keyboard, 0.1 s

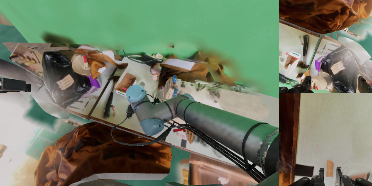R 59 733 250, 25 97 -4, 18 -1 98, 26. L -378 336 215, -1 88 47, -100 2 -6, 88. Camera 756, 0 86 51, 100 0 0

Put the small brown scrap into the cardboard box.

-
